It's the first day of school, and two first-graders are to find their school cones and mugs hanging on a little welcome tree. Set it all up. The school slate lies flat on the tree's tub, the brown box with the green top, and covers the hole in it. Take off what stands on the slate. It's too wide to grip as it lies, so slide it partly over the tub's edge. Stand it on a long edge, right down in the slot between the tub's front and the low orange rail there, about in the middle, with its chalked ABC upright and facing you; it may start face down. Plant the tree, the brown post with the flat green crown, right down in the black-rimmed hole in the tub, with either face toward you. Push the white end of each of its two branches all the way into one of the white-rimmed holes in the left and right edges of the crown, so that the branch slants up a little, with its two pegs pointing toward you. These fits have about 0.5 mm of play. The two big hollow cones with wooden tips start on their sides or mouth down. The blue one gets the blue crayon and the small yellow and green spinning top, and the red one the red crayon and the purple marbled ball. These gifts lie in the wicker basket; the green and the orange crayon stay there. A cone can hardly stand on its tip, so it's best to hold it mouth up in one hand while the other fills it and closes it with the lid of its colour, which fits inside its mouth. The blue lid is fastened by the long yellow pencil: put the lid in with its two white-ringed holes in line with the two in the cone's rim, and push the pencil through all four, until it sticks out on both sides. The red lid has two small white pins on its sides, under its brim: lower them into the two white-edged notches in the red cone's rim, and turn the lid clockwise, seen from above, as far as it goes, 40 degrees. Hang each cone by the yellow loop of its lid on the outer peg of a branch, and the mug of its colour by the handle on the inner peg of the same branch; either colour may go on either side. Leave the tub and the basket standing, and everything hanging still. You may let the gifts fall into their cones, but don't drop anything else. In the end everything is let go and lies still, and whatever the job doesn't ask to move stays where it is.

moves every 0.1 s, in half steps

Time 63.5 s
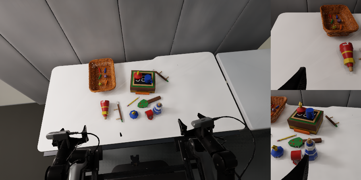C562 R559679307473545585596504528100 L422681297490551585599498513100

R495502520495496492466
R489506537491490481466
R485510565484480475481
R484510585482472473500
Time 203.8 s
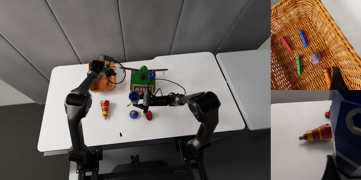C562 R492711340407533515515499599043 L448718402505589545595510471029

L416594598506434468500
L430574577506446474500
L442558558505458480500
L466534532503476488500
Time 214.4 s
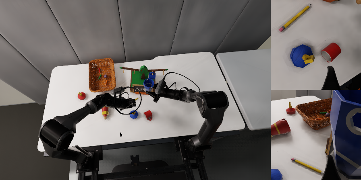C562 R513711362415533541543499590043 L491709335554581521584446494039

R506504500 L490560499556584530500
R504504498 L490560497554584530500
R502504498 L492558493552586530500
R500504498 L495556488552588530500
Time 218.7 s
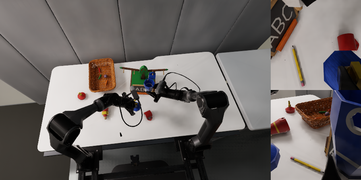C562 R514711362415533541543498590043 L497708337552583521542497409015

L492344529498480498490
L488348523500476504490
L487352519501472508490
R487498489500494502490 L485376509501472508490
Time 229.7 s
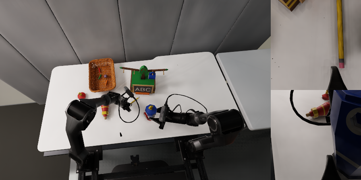C562 R517714321413541528530498596043 L481740349525594522564500423031

L515538513
L517530517
L517518515
L515510513
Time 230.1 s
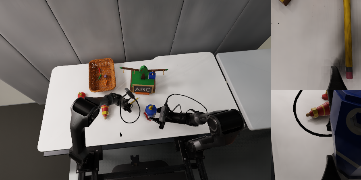C562 R517714321413541528530498596043 L482746350525594522565500424031

L513502511
L510502505
L508502503
L508502503
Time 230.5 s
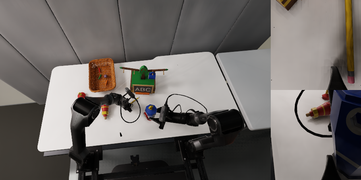C562 R517714321413541528530498596043 L483746351526594523565501424031

L508502501
L508502501
L506502500500500500470
L506502498500500500470
L502502498500500500485
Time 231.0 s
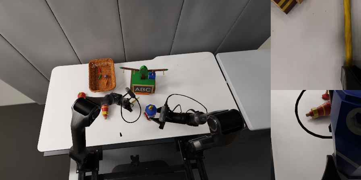C562 R517714321413541528530498596043 L484746351526594523565501424006

L500502500500500500495
L500502498500500502495
L500502498500500502495
hold
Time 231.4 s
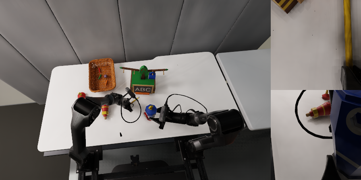C562 R517714321413541528530498596043 L484746352526594523565501424006

hold
hold
hold
R500500498 L500488500
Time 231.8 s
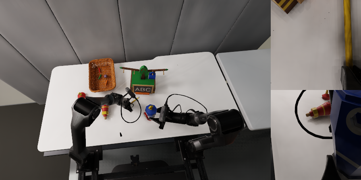C562 R517714321413541528530498595043 L484746352526594523565501424006

L502474500
R500502498 L500454500506506500495
R500502496500500498490 L498434502516510501495
R500502496 L497420508536526503495
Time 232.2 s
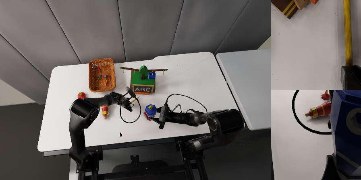C562 R517714321414542528530498595043 L484741351525593526562505421006

R500502496 L497420512550540504495
R500500496 L509418519566554501495
R498498496 L522412526576564498495
R498500496 L538402527579572492495
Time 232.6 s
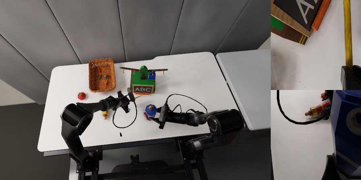C562 R517714321414542528530497595043 L485730354535581546536534413006

L548392528579574486495
L555386520574578479495
L557384516570578477495
L551386510566580479495
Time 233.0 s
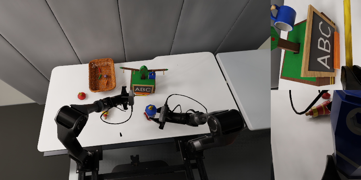C562 R517714321414542528530498595043 L494716357565556551502566425006

L548388504564584481495
L536396501559586484495
L525412494555588490495
L509438485544578497495
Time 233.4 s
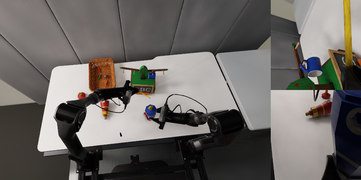C562 R517714321414542528530498595043 L501701357589537527478586455006

L500458478536568503495
L496474478524544504495
L495480482514526501495
L497484492508512501495
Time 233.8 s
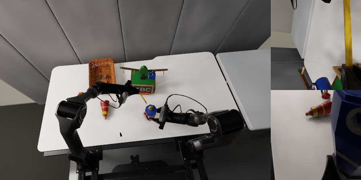C562 R517714321414542528530498595043 L501699353593537507467590472006

L496484500506504498495
L496484506
L495484508
L495484508
L495484508
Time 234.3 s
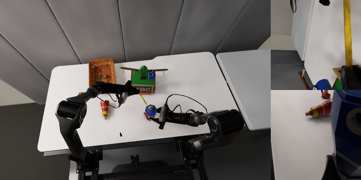C562 R517714321414542528530498595043 L501698353593537506466590474006

L496486506
L496488506
L498488504
L500490502
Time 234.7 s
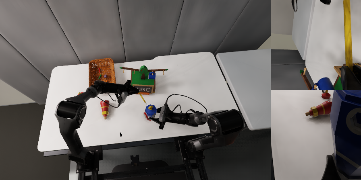C562 R517714321414542528530498595043 L501698353593536507467591474006

L500494500
hold
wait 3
L504500498
L506502494498500502495
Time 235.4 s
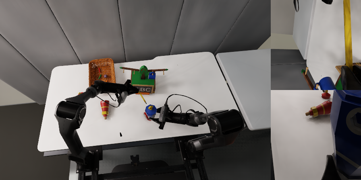C562 R517714321414542528530498595043 L501697354593536507467591475006

L509502493
L511504489
L511506489
L509508491
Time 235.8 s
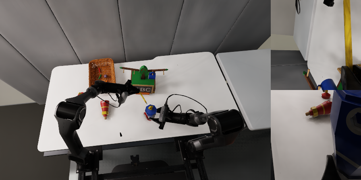C562 R517714321414542528530498595043 L502696353593535507467591476006

L505510492
L504510494
L502510496
L504510496
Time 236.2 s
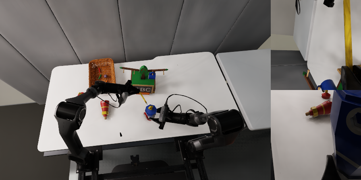C562 R517714321414542528530498595043 L502696352593535507467591475006

L504510496
L502508496
L500504498
hold
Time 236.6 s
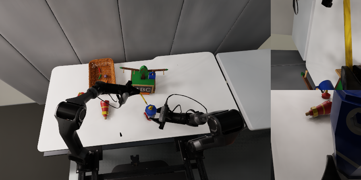C562 R517714321414542528530498595043 L502697352593536507466591475006

hold
hold
L502500498498500502495
L502502498
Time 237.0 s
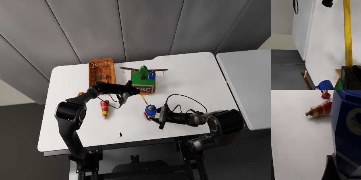C562 R517714321414542528530498595043 L502697352593537507466590474006

L504502494498500504495
L505502492
L505502488
L505502486
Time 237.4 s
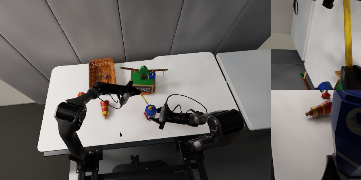C562 R517714321414542528530498595043 L503697351592538507466590473006

L505502484
L507502484
L507502488
L507500488
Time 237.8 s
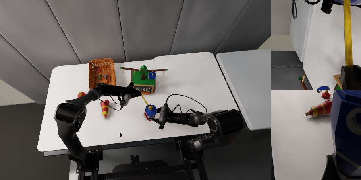C562 R517714321414542528530498595043 L504697348592538506465589472006

L507498488
L509498485
L509498485
L509498487
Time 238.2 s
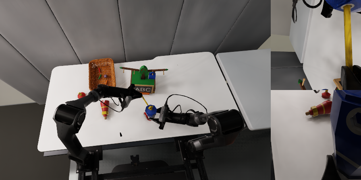C562 R517714321414542528530498595043 L505697346592538506465589472006

L509498487
L509498487
L509498487
L509498487
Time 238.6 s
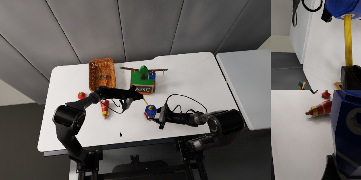C562 R517714321414542528530498595043 L507697343592539506465589472006

L509498487
L509500485
L509498485
L509498485
